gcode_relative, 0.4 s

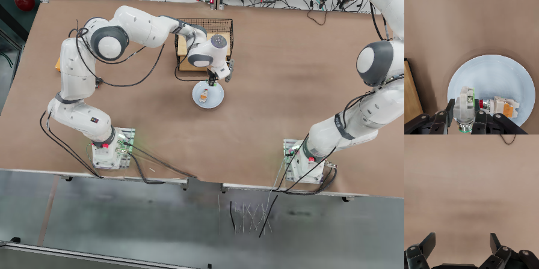R 574 -510 410, -5 -4 -100, 6 -100 4, 83. L 360 -2 79, 4 2 -100, -99 13 -4, 30. Camera -315 13 1209, 30 2 -95, 6 -100 0

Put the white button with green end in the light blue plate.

T2 G91 G1 X-0.1 Y0.4 Z0.0 A-0.3 B0.0 C-0.1 S0.2
